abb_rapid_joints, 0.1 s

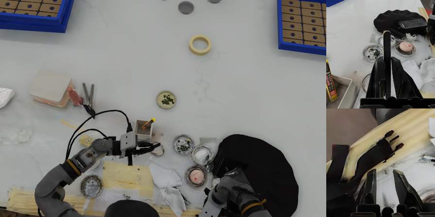R joints -23 -78 43 -7 -9 -44 74, 130 -211 31, -29 14 -95, 49 87 -2, 24. L joints -47 59 -50 -4 -57 10 -39, 297 12 135, 21 -93 -31, -97 -23 2, 10. Camera 39 -40 1030, 42 2 -91, 11 -99 2
T_ROB_R: MoveAbsJ [-22.7,-78.1,43.4,-7.4,-9.3,-43.7,73.8], vmax, fine, tool0;
T_ROB_R: g_MoveTo 24.5;
T_ROB_L: MoveAbsJ [-47.5,59.2,-50.5,-4.1,-56.7,10.1,-38.9], vmax, fine, tool0;
T_ROB_L: g_MoveTo 10.2;

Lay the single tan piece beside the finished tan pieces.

T_ROB_R: MoveAbsJ [-23.5,-77.7,43.3,-7.9,-11.1,-45.9,73.9], vmax, fine, tool0;
T_ROB_R: g_MoveTo 23.6;
T_ROB_L: MoveAbsJ [-46.9,59.7,-49.2,-4.9,-57.8,9.6,-37.3], vmax, fine, tool0;
T_ROB_L: g_MoveTo 4.0;
